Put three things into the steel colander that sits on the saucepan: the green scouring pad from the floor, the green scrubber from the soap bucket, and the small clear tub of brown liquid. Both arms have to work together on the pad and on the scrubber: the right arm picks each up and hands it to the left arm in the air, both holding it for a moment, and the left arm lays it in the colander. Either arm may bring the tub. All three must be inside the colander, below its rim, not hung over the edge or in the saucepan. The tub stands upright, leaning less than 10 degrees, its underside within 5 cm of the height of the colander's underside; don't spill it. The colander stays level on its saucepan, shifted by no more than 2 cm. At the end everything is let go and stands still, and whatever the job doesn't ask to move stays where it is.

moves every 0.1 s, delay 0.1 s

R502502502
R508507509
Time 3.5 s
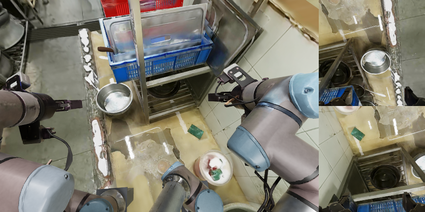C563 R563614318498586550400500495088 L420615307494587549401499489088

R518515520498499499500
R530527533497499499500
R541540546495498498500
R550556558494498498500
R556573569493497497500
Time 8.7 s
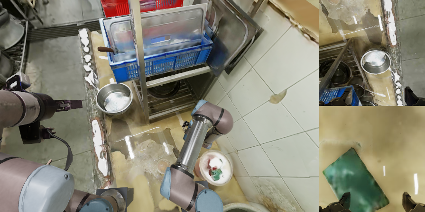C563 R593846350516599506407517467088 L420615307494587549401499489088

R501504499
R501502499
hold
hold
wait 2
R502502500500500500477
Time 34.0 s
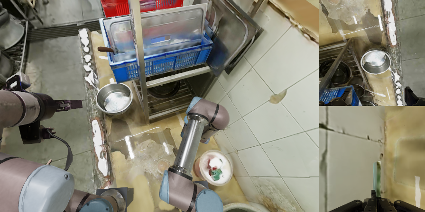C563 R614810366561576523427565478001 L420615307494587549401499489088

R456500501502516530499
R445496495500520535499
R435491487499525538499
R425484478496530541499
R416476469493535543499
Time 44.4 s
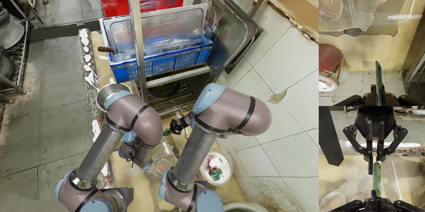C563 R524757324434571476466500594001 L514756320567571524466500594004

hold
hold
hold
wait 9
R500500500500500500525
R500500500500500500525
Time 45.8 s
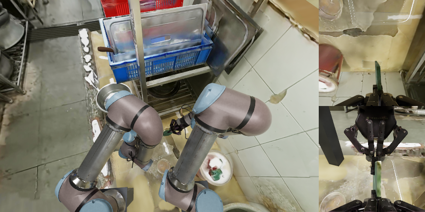C563 R524757324434571476466500594001 L514756320567571524466500594002

R500500500500500500525
R500500500500500500524
R500500500500500500509
hold
hold
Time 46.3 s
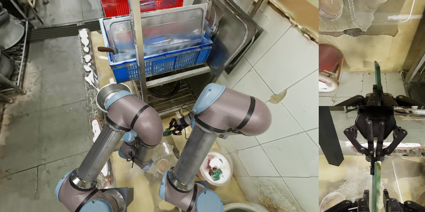C563 R524757324433571476466500594026 L515756321567571523466501594002

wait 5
R506488502500500500524
R511475504500500500524
R516463506500500500540
R518456507500500500540
R519449507500500500540
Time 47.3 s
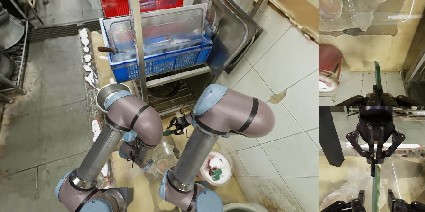C563 R527751325433570476466500594050 L515756321567571524466501594002

R520444507500500500537
R521434508500500500522
R521426508500500500520
R516440506500500500506
R511457504
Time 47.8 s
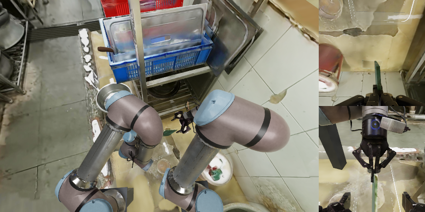C563 R533733327433570476466500594087 L515756321567571524466501594002

R506475502
R503487501
R502494501
R501497501
R501498501
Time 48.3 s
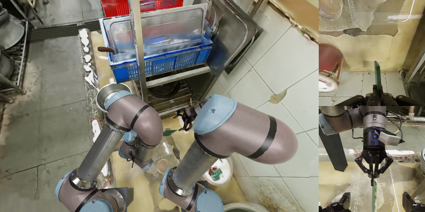C563 R534727328433570475466500594087 L515756321567571524466501594002

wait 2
L495499502501500501499
L480498506504499503499
L458496513508499507499
L432493519512499511499
L408490521516499516499
L386488520518500520499
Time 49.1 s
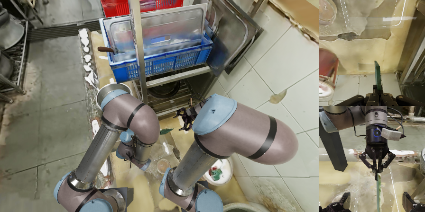C563 R534727328433570476466500594087 L504755324562573529466491594002

L371486514518500524499
L397489508514500519499
L393489500513501521499
L392489492511502522499
L388488484510502523499
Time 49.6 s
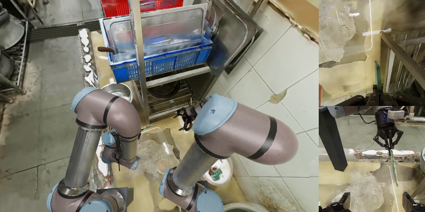C563 R534727328433570476466500594087 L470751327546579542471469590002

L392488479508502523499
L406489477506502520499
L428492479504502516499
L453495485502501510499
L472497490501501506499
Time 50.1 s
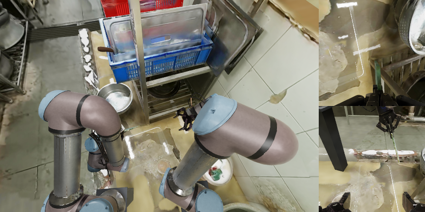C563 R534727328433570476466500594087 L442748322530583547480457588002

L486498495501500503499
L493499497
L496499499
L498500499
hold
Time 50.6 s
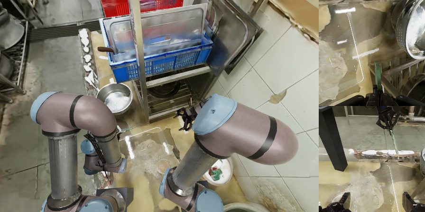C563 R534727328433570476466500594087 L439747321528583548481456588002

hold
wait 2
L498502503
L496507514500500501499
L492514531502501503499
L487523552504501504499
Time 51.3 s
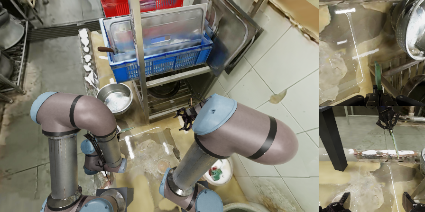C563 R534727328433570476466500594087 L438749322527583548482456588002

L480530573505501506499
L473536593506501508499
L464538609507501509499
L456538622508501510499
L463529596506501508499
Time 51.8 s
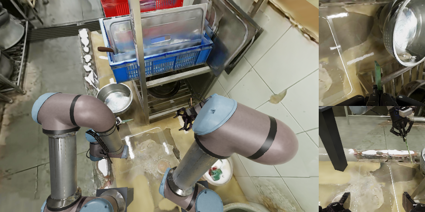C563 R534727328433570476466500594087 L431759347522582553486449585002

L457526601507501509499
L449523605507501510499
L440520615507501511499
L450514591506501509499
L445510592505501509499
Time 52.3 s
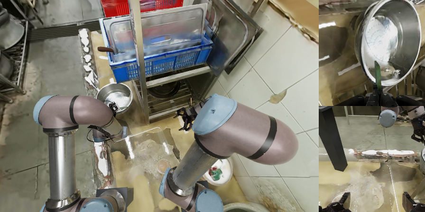C563 R534727328433570476466500594087 L416767380514580558493442581002

L441506589505501510499
L435503590505500510499
L433499587505500511499
L437496577505500510499
L446495563504500508499
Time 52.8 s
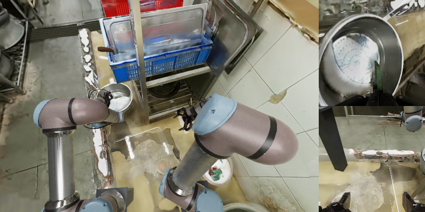C563 R534727328433570476466500594087 L398768406506578562499438578002

L459495545503500506499
L473496529502500504499
L484497517
L492498509
L496498505
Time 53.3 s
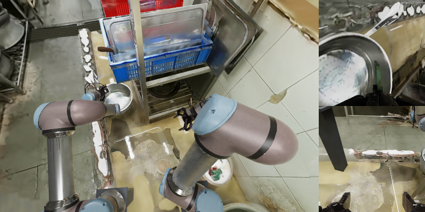C563 R534727328433570476466500594087 L388767416502577564502436577002

L498499502
L499499501
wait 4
L499505502
L499511503
L500517503
L500521503
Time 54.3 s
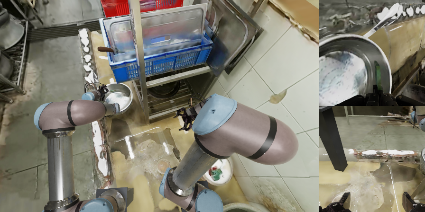C563 R534727328433570476466500594087 L388769417502577564503436576002

L500523503
L500524504
L501525504
L501519503
L501519503
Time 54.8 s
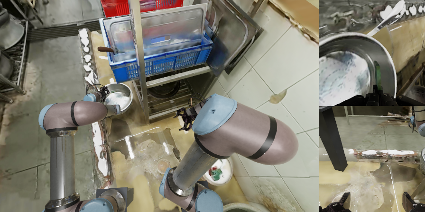C563 R534727328433570476466500594087 L388776418502577564503436576002

L501520503
L501521503
L501523504
L501524504
L502524504
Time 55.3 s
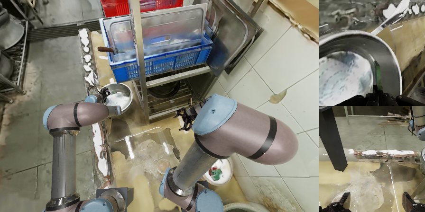C563 R534727328433570476466500594087 L387782419502577564503436576002

L502523504
L502519503
L502517503
L502516503
L502515503
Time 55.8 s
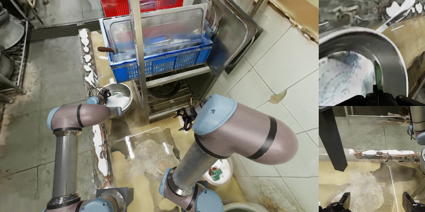C563 R534727328433570476466500594087 L387788420502577564503436576002

L502514503
L501513503
L501512503
L501511503
L501510502
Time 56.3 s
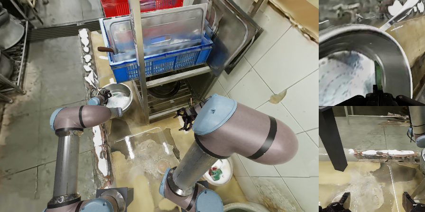C563 R534727328433570476466500594087 L387792421502576564503436576002

L502508502
L502507501
L502506501
L502506501
L502506502
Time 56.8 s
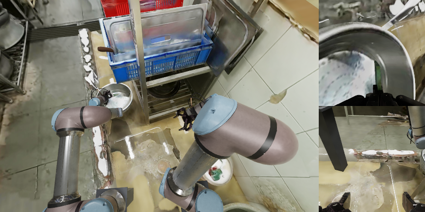C563 R534727328433570476466500594087 L387794421502576564503436576002

L502506502
L502506502
L501505501
L501505501
L501505501
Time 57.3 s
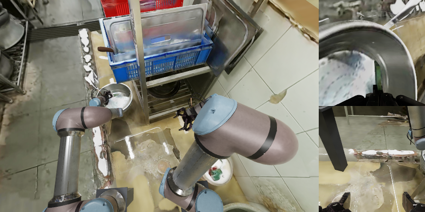C563 R534727328433570476466500594087 L388795421502576564503435576002

L501505501
L501505501
L501504501
L501504501
L501504501
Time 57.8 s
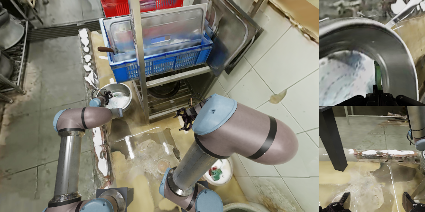C563 R534727328433570476466500594087 L388797422502576564503436576002

L501505501
L501504501
L502503501
L502502501
L502501500
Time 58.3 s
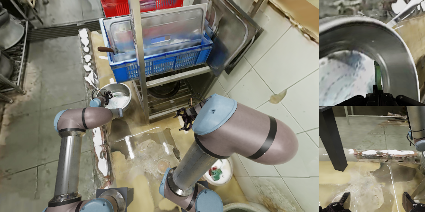C563 R534727328433570476466500594087 L387798422502576564503435576002

hold
hold
L501501500499500500514
L501501500499500500510
L501501500499500500510
L501500500500500500510
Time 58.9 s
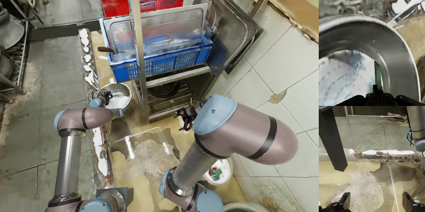C563 R534727328433570476466500594087 L388798422502577564503436577008

hold
hold
hold
hold
hold
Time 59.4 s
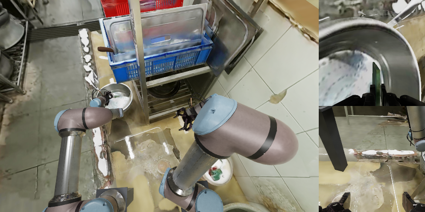C563 R534727328433570476466500594087 L388798422502577564503436577011

hold
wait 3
L500504499493500500526
L500509498487500500526
L499513496483500500533
L499514495481500501533
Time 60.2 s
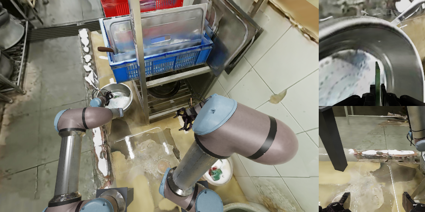C563 R534727328433570476466500594087 L388800421502581559502441581020

L499517492481500501524
L499514492484500501509
L499514490485500501500
L499513488486500501500
L499514486485501501500
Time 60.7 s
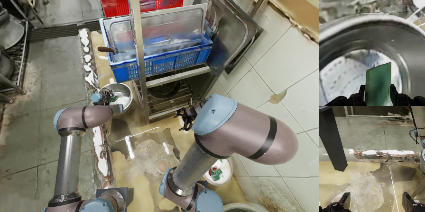C563 R534727328433570476466500594087 L388805418501590543503457590044

L499513486486501501500
L499501479487501500500
L498489473489500500500
L498465475493500500500
L498446477497500500500
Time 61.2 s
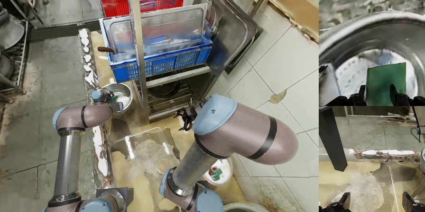C563 R534727328433570476466500594087 L388806412501595530503469595044

L498430481501500500500
L497420484503500500500
L498415486504500500505
L498413487505500500505
L498433491504500500505
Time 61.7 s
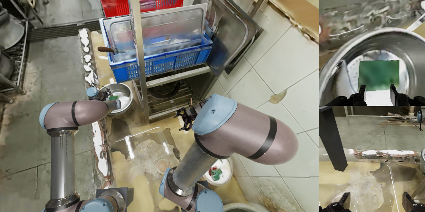C563 R534727328433570476466500594087 L388785406502595532503468595044

L498454494503500500505
L498473497
L498486498
L499492499
L499496500
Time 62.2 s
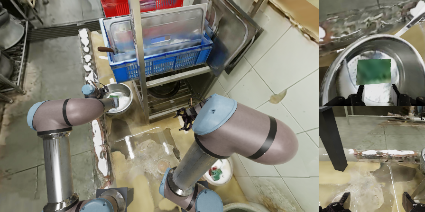C563 R534727328433570476466500594087 L388773405502594534503466594049

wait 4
R502502500
R508508500502500499500
R518516501504500498500
R531528500507500497500
R543539499509500496500 L500502499
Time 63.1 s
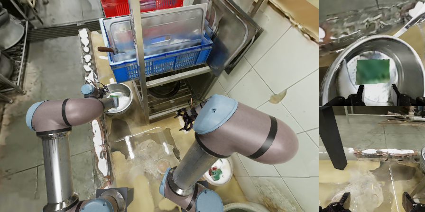C563 R537729328434572477466498594087 L387772405502594534503466594049

R556549497512500494500 L500502499
R567559493513500493500 L500502499
R577566488515500491500
R584571482516500489500
R589575474516500487500
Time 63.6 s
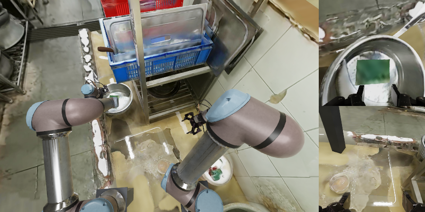C563 R556746327439579487465488593087 L387773405502594534503466594049

R592576465516499485500
R593576456515499484500
R591573447514499482500
R588569439513499481500
R583564432511498480500
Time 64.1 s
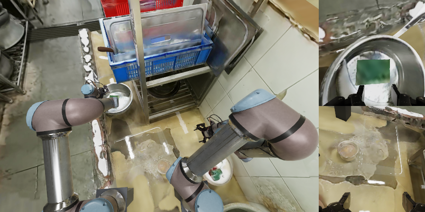C563 R584768315453588501462479590087 L387773405502594534503466594049

R577558426509498479500
R569551421506498479500
R561544418504498479500
R552536417502499480500
R544528418500499481500
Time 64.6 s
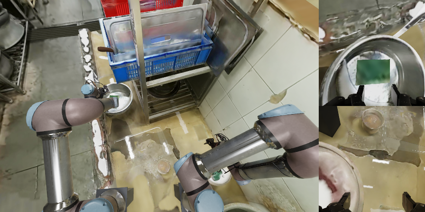C563 R606785292474596508456481587087 L387773405502594534503466594049

R536521420498499482500
R529515424496499483500
R522509429495499485500
R517505436495500487500
R512502444495500489500
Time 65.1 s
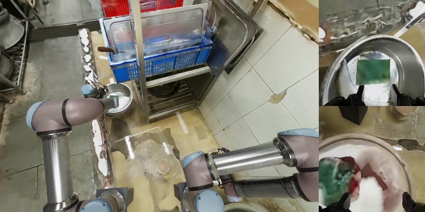C563 R616790269491599505452491587087 L387773405502594534503466594049

R508499452495500491500
R505498462495500493500
R503498473496500495500
R502499483498500497500
R501499490
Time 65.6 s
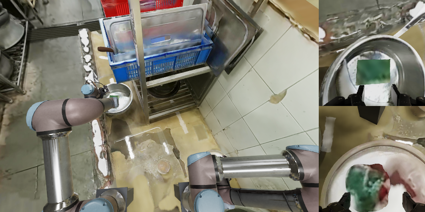C563 R619790257500600500452499588087 L387773405502594534503466594049

R500500495
R499500497
hold
hold
hold
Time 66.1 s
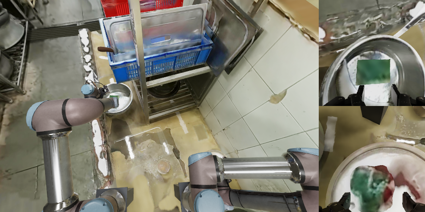C563 R619790256500600500452500588087 L387773405502594534503466594049

hold
R500504499
R501508498
R501511498500499500500
R502512498
R502512498
R502512498
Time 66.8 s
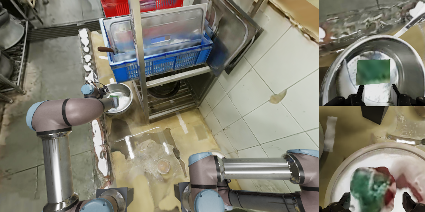C563 R619793255500600500451500587087 L387773405502594534503466594049

R502511498500499500500
R502508498
R502507498
R502507499
R502507499
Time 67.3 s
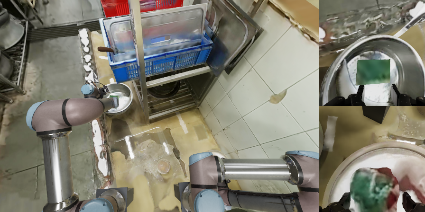C563 R619795255500600500451500587087 L387773405502594534503466594049

R501507500
R501507500
R501506500
R501505500
R501504500
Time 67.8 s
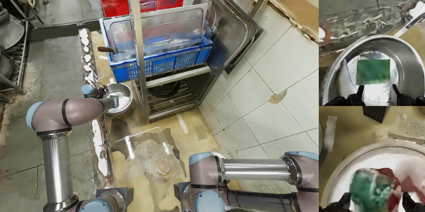C563 R619797255500600500450500587087 L387773405502594534503466594049

R501504500
R501504500
R501505500
R501505500
R502505500
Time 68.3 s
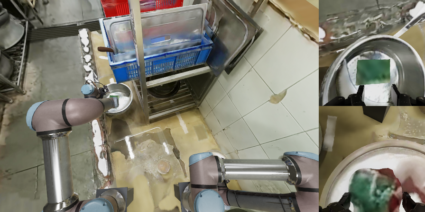C563 R619798255500600500450500587087 L387773405502594534503466594049

R502504500
R502504500
R501504500
R501504500
R501503500
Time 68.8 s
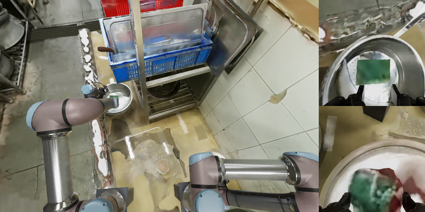C563 R619800255500600500450500587087 L387773405502594534503466594049

R501502500
hold
hold
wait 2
R501500500500500500479
R500500500500500500479
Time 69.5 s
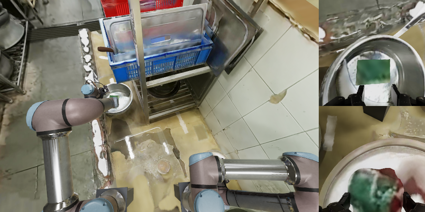C563 R619800255500600500450500587087 L387773405502594534503466594049

R500500500500500500479
hold
R500500500500500500491
R500500500500500500491
R500500500500500500491
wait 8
R500493500
R500486500
R498475501
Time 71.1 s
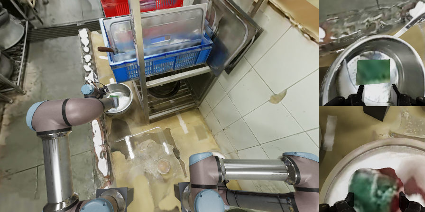C563 R619800255500600500450500587075 L387773405502594534503466594049

R497465501
R494454502
R491445502
R492455502
R494468502
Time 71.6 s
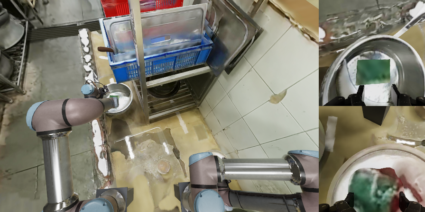C563 R618787255500600500450500587075 L387773405502594534503466594049

R496481501
R498490501
R499495501
R500497501
hold
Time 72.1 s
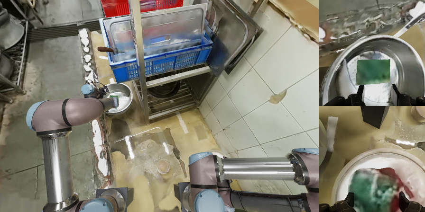C563 R617783255500600500450500587075 L387773405502594534503466594049

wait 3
R499500502
R497502509501500501490
R494504518502500503490
R491507531504500505490
R486509544505500508490
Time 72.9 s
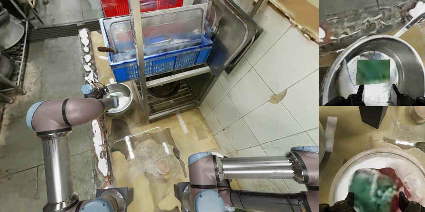C563 R616783258498600501450498587075 L387773405502594534503466594049

R479510556506500510490
R471509566506500513490
R463507575506501516490
R453504581504501519490
R443500586503502521490
